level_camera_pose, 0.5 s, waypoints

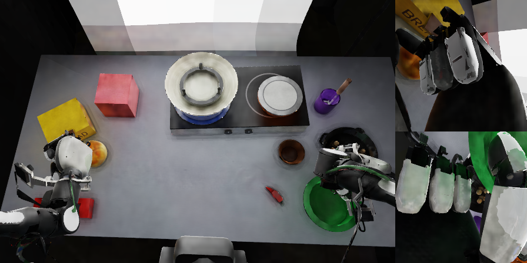R 373 817 127, -19 98 -9, -90 -21 -39, 3, tips 44 86 62, 45 57 68, 26 75 5, 39 74 -10, 51 73 -28. L -409 780 215, -56 82 13, 25 1 97, 0, tips 21 -84 72, 19 -57 73, 18 -73 13, 35 -73 3, 51 -72 -7. Camera 870, -3 93 36, 100 4 0
R593704282481598491410479461003t500500500i500500500m500500500r500500500l500500500 L398695304444582513525501597000t500500500i500500500m500500500r500500500l500500500

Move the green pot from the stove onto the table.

R595711279481598492410479463040t500503501i500498501
